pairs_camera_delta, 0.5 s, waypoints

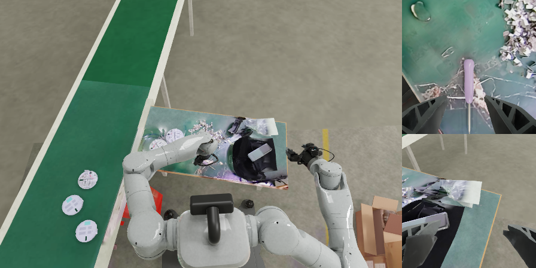R 460 69 1189, -18 -41 89, 98 -18 11, 79. L 12 136 1336, -3 38 92, 61 -72 32, 41. Camera 1299, -2 -49 -87

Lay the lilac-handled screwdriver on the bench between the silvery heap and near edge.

R: position x=+0 y=+0 z=+0 | L: position x=-5 y=-9 z=-41 rotation rx=+7.5 ry=+2.8 rz=-0.8 grip=+14
